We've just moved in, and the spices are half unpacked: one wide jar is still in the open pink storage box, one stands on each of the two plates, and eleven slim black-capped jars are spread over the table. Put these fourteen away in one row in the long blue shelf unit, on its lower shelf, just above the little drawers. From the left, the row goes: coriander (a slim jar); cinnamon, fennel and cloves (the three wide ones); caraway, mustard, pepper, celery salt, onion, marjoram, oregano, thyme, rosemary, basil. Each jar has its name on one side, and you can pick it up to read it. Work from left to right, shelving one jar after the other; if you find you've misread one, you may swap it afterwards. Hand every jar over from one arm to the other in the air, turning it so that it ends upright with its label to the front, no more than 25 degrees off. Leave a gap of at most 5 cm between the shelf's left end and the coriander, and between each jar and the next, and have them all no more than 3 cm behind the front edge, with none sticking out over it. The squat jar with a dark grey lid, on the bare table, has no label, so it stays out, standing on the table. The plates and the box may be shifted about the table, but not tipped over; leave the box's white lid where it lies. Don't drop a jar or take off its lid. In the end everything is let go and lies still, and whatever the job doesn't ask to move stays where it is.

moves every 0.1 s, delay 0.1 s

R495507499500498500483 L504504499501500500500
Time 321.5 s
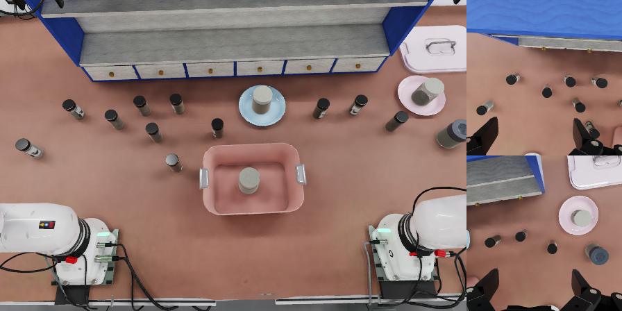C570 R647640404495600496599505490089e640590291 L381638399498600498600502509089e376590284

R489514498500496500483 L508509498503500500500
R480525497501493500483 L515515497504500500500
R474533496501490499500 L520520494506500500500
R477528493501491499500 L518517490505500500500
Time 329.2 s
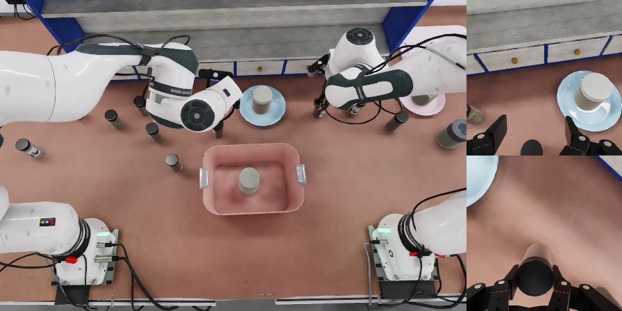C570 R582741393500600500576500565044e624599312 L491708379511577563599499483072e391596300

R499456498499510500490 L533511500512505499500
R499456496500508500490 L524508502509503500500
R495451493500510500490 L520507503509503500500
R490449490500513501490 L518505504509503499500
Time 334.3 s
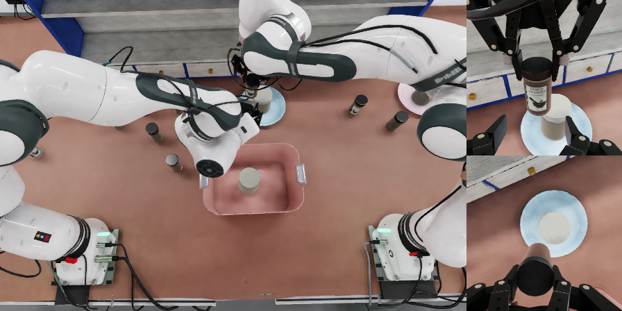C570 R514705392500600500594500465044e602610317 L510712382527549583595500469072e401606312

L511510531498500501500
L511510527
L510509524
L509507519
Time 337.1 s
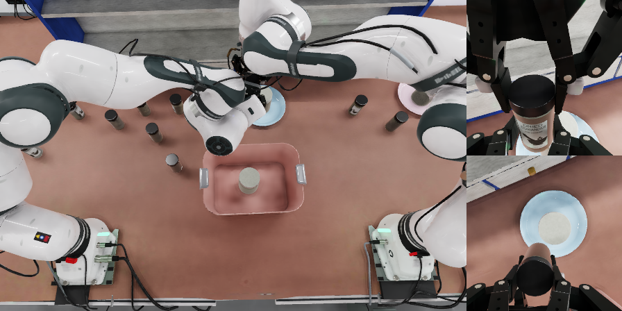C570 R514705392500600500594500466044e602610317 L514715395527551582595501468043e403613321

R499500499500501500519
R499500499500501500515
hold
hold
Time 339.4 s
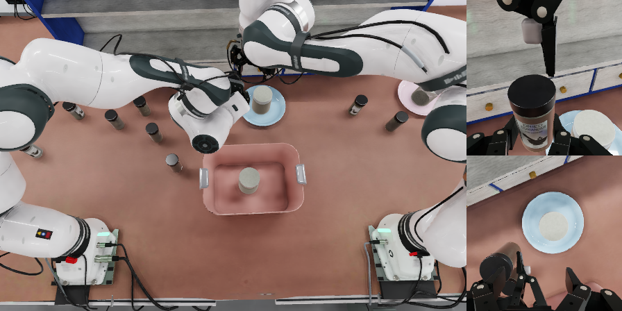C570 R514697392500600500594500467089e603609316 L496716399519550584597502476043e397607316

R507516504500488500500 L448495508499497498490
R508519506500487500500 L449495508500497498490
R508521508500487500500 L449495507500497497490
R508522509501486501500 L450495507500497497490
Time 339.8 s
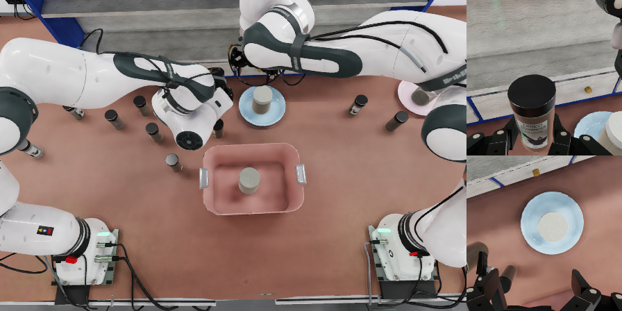C570 R515700392501600499597499476089e603609316 L481716402515550585598503481043e392603312

R507522510501486501500 L451495506500497498490
R508522509501486501500 L451494507499497498490
R508522509501486501500 L451494507499497498490
R507521509502486501500 L452494507499497498490
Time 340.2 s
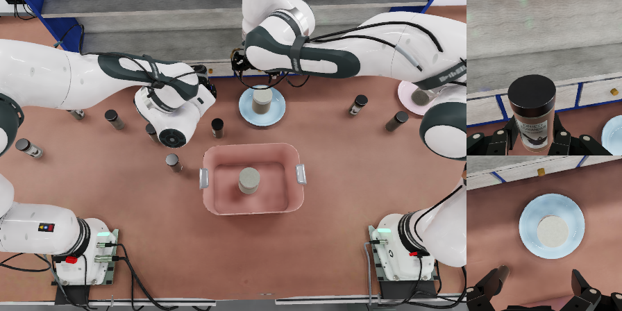C570 R517705393501600498599499487089e604609317 L467716404511551586599503486043e389599307

R507521509502485501500 L451494507500497498490
R507521509502485501500 L451494506500497497490
R508521509502485500500 L453495506500497497490
R509521509502485500500 L452495506499496498490
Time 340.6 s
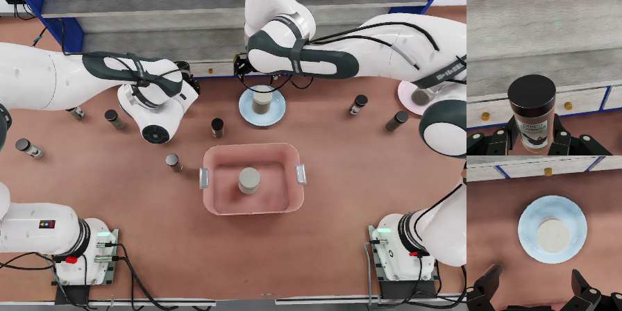C570 R518709394500600497600500498089e604610318 L452715407507550586600502491043e386597303

R509522510502485500500 L452494506499496498490
R509522510503485500500 L453494506499497498490
R509522510503485500500 L453494506500497498490
R509523510503485500500 L452495506500496498490
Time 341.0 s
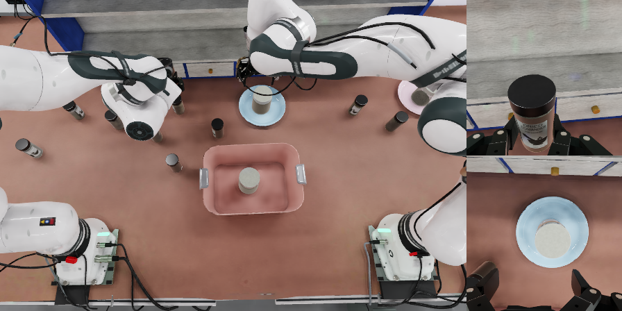C570 R519713395500600497600501509089e604611320 L438715410502550587600502496043e384595299

R510522510504485499500 L453495506499496498490
R510522511504485499500 L453495506499497498490
R510523511504484499500 L452495506499497498490
R510523511503484499500 L452495506499496498490
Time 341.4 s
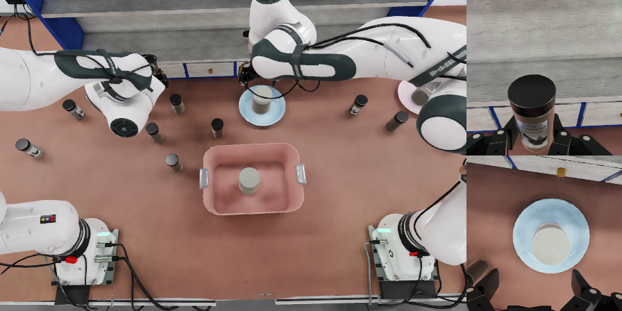C570 R521718396500600497598501520089e604612321 L423715412498550587600502501043e382594297

R510524511503484499500 L452496506499496498490
R510524511503484500500 L453496506499496498490
R509524511503485500500 L454496506499496498490
R509524510504485500500 L453496506499496498490
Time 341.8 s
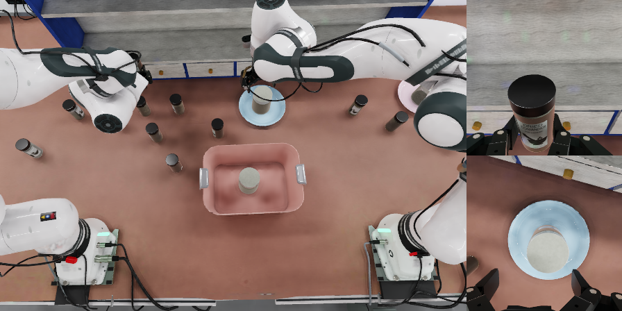C570 R523723397500600496595501531089e604613323 L409715415494550587600502506043e379593296

R509524509504486499500 L452496506499496498490
R508523508504487499500 L453496505499497498490
R507522507503489499500 L452496505499497498490
R506520507503490500500 L452496506499496498490
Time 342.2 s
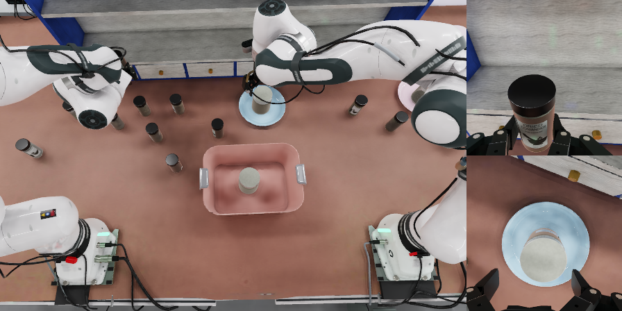C570 R524728398500600497592501539089e604614324 L394714417490549586599502510043e377593295

R506519507503491500500 L453496506499496498490
R505515507503493500500 L454497510499496498490
R505511506503494500500 L455497513499496497490
R504508506503494499500 L460497515498497497490
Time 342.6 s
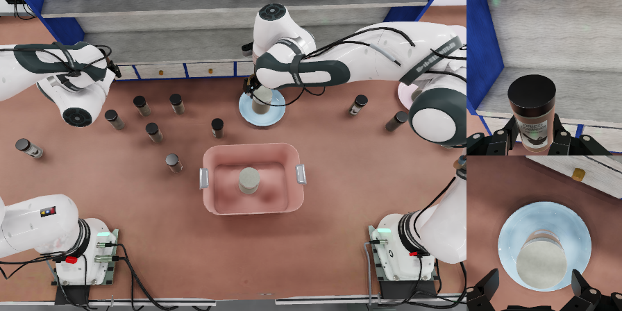C570 R524731398500600497591501542089e604615325 L382714419486549586599502515043e375593295

R504507506503494499500 L465500524498498497490
R504506506503495499500 L469503533498499498490
R504506506503495499500 L477508541498499497490
R503506505503496500500 L484514545497500497490e470519541
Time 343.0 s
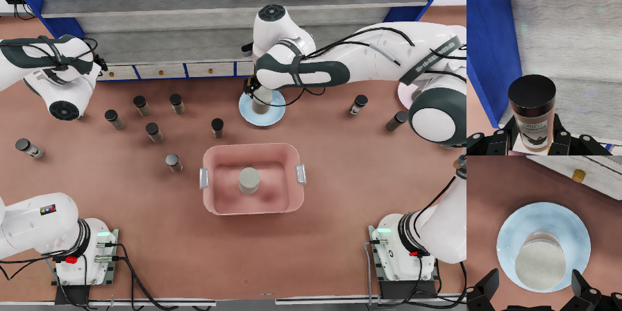C570 R525732399501600498590500544089e604616326 L370711425482547586598502520043e372594297

R502505503502497500500 L491517536496501498490e472517536
R502503501 L494518534496502498490
L495516531496502498490
L497512529496502498490
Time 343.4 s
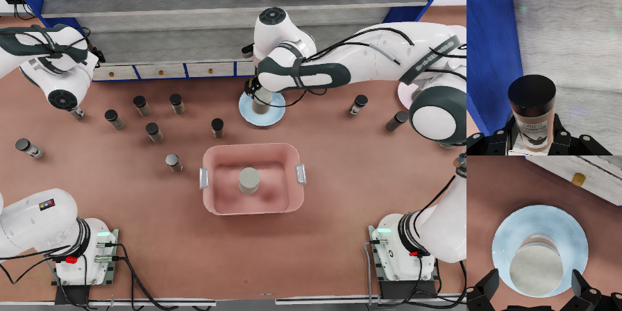C570 R525733400501600500589500547089e605616326 L366713433482548586598501520043e367597304

L499513525497502498490
L499515520497501499490e476515521
L499515515497501499490e476514517
L497515511497501499490
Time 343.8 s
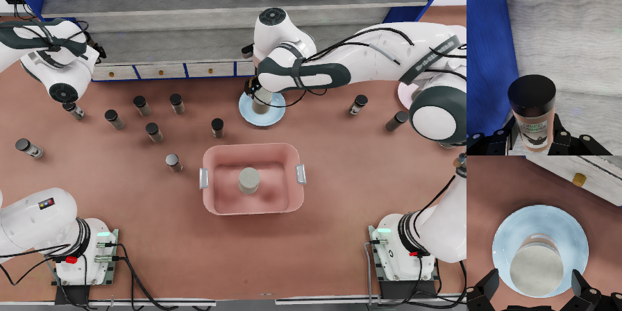C570 R525733400501600500588500547089e605616326 L367715437484548586598501518043e363600308

L495514510
L496512509
L499511509
L500510508e480511510
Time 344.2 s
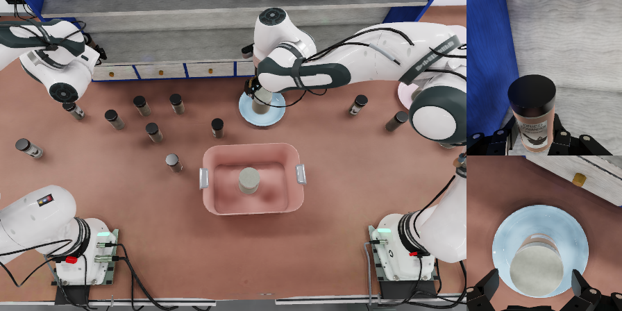C570 R525733400501600500588500547089e605616326 L366718438484549585598501518043e360601310

L499510508e478511509
L497511507
L495513506
L496511506
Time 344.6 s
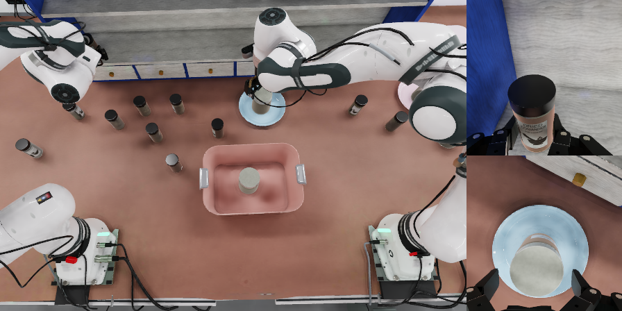C570 R525733400501600500588500547089e605616326 L366719438484549586598501518043e358602311

L499508506
L499506506
L499506506
L499506506
L499506506
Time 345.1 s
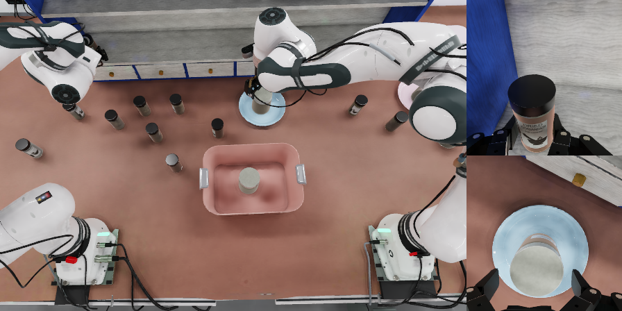C570 R525733400501600500588500547089e605616326 L366719438484549586598501518043e356603311

L498506506
L498506505
L499506503
L499506500
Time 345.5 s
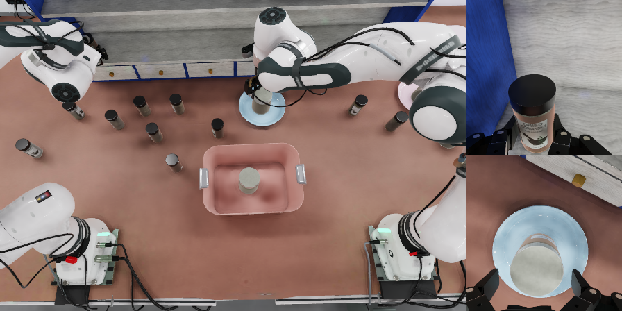C570 R525733400501600500588500547089e605616326 L366719440484549586598501518043e355603312

L499506499
L500506499
L500506499
R501506499 L499506499498499499520
R501512499 L499506499498499499520
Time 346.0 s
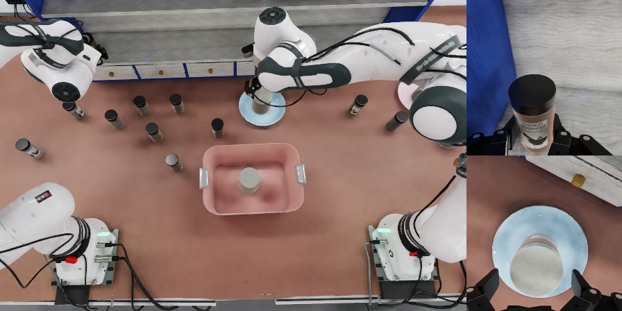C570 R525733400501600500588499547089e605616326 L366719440484549586598501518043e355604312

R500516499 L499505499498500499520
R498518500 L499503499499500499513
R496517502 L500498497
R495516503 L501492496e496497492
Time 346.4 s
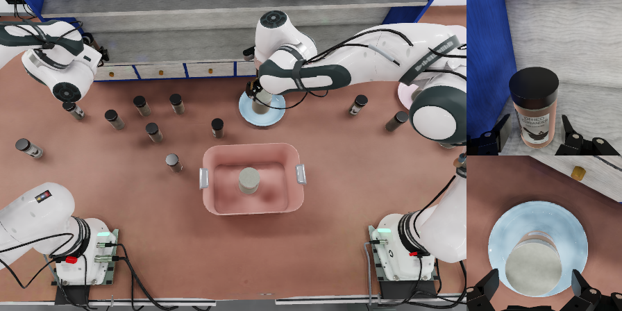C570 R527736398501600499588499547089e605616326 L366722440484551585598500519063e354605313

R494513504 L503488492e498493488
R494511504 L503486488
R493509504 L502488482
R493508504 L502489478
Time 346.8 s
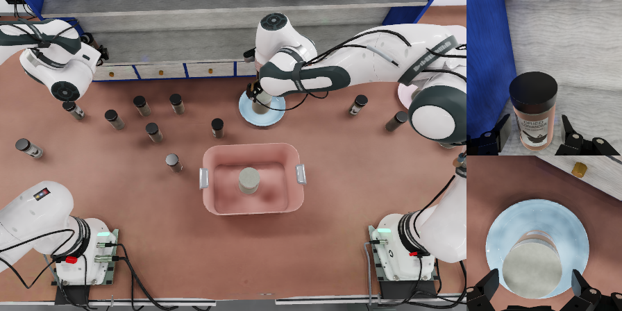C570 R527737398501600499588499547089e605616327 L366720439485551585598499519063e352604312

R493508504 L503488475
R493508504 L503485473
R494508504 L502482470e519479471
R495506503 L502481468e521477468
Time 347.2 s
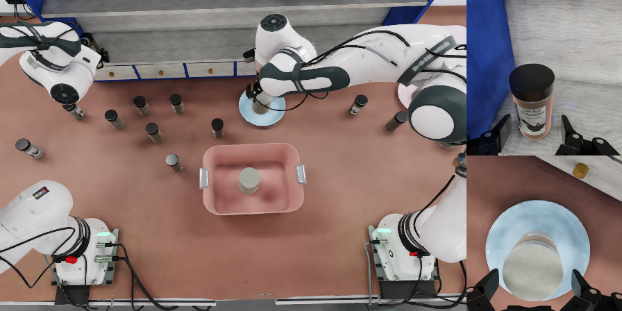C570 R527738399501600500588499547089e604617327 L368720436486552584598499517063e352603309

R496503503500501501460 L500481467
R496500504500501501460 L498484467501498502500
R497498504500501500460 L502485465
R498498502500500500460 L507484462
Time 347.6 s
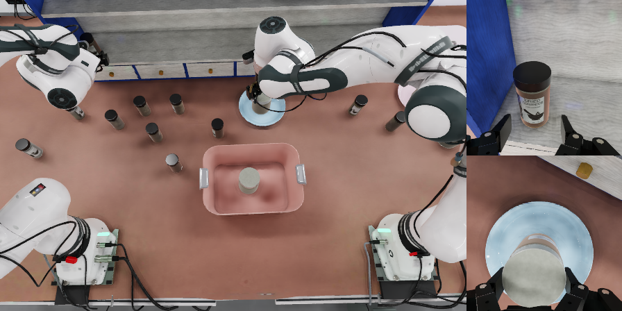C570 R526739399500600500589500546071e604618328 L369718431486552584599499517063e354600304

R500491501499494500460 L517483459502500502500e549475464
R500482500499487500460 L524483458502501503500e557475461
R501473499499479500460 L530486459502502503526
R501465498499475500490 L532491462502502504526
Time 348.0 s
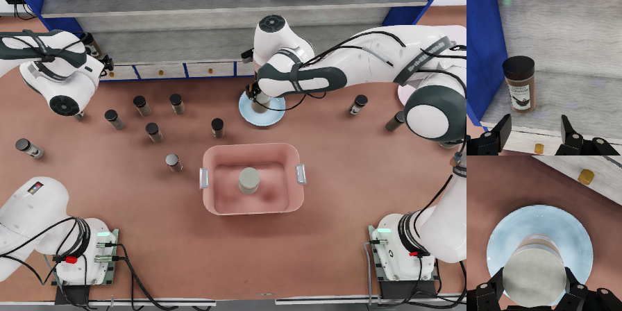C570 R525738400500600500585500553071e604618328 L378715423490552585599498514064e361596299

R503468497499479500490 L523492470502501503525
R506465496499478500490 L524492473502501503511
R508463496499476500490 L528492474503501503500
R509468495499480500490 L523493478502500503500
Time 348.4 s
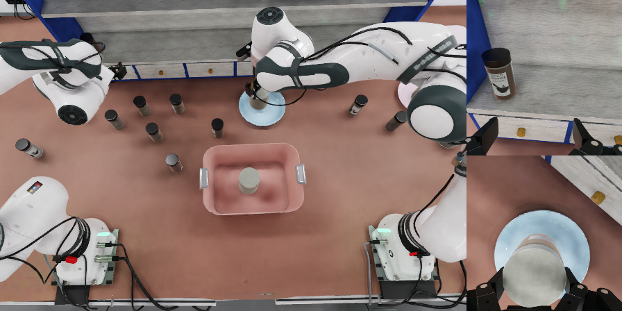C570 R523731400500600500572500569071e605616327 L388715417492552585600498510089e369594296

R508467495499479500490 L528493477503501503500
R507466495500476499490 L530492476503501503500
R507471494500479499490 L523493479504501502500
R506470494499478500490 L526492478504501502500
